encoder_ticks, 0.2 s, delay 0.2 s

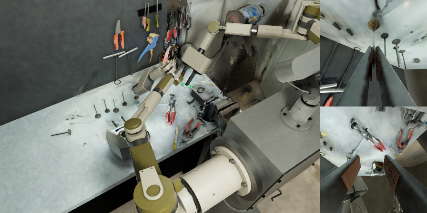R joints -7 68 -66 -62 -67 -64, 575 -106 182, -10 58 -81, -99 -16 1, 44. L joints 20 103 -40 -34 80 75, 709 124 116, 52 36 -77, -65 75 -9, 4. Camera -121 442 1069, 54 -31 -78, -50 -86 0
1970,2816,1302,1338,1284,1318,44,2272,3218,1597,1661,2960,2902,4

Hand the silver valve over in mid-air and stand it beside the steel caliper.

1969,2821,1303,1339,1286,1316,45,2336,3272,1707,1811,2909,2961,0
